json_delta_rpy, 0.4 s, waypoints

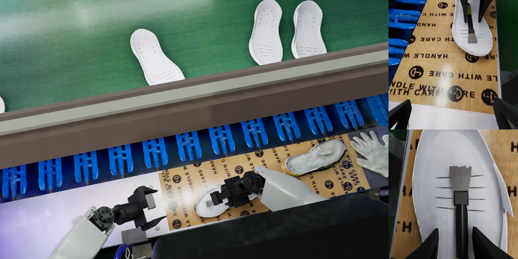R 290 -87 -352, -8 42 -91, 99 16 -1, 35. L 308 150 -273, 12 -78 -62, -99 -15 -1, 89. Camera 165 56 793, 34 -7 -94, -20 -98 0

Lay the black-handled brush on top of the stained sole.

{"right": {"position": {"x": 3.1, "y": 1.7, "z": 1.1}, "rotation": {"roll": 0.3, "pitch": -0.9, "yaw": 0.9}, "grip": 0.00}, "left": {"position": {"x": 0.1, "y": -0.1, "z": 0.2}, "grip": 1.00}}
